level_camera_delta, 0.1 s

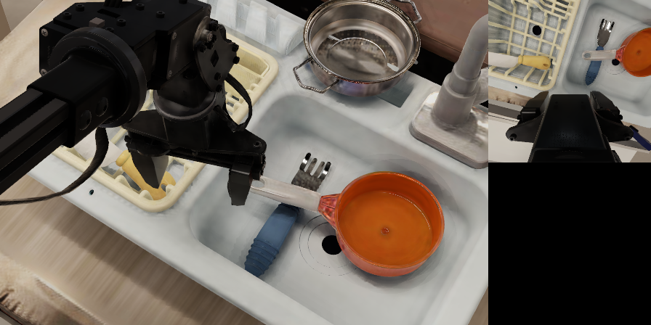R -34 477 281, 3 100 -1, 97 -3 -26, 56. Camera 622, 0 85 52, 100 0 0

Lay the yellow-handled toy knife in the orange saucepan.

R498502504500493503479
